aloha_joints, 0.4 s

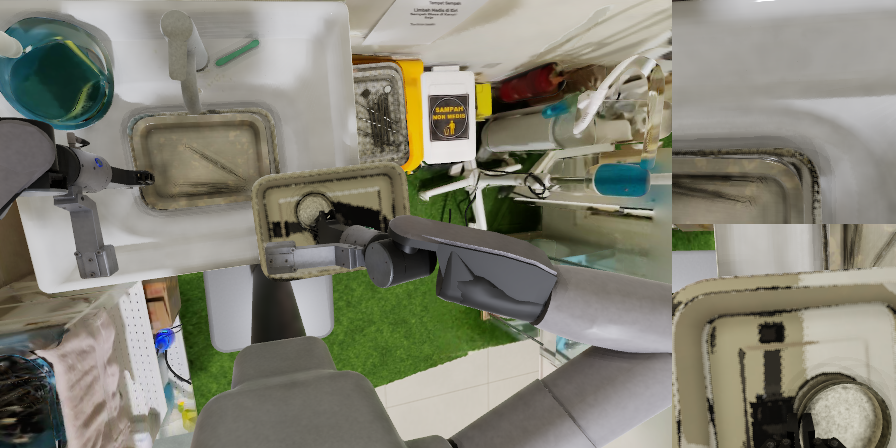R joints 110 48 -126 -128 68 48 19, 272 -81 82, 1 26 -97, 100 -1 1, 2. L joints -98 49 127 -88 17 -50 -47, 377 241 16, -14 -12 -98, -4 99 -11, 29. Camera 397 20 738, -17 -21 -96, -4 -97 22
[-1.718, 0.861, 2.215, -1.542, 0.304, -0.872, -0.813, 0.41, 1.919, 0.844, -2.192, -2.236, 1.185, 0.835, 0.324, 0.03]

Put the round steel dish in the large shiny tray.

[-1.718, 0.861, 2.215, -1.542, 0.304, -0.872, -0.813, 0.42, 1.913, 0.840, -2.193, -2.232, 1.189, 0.831, 0.330, 0.00]
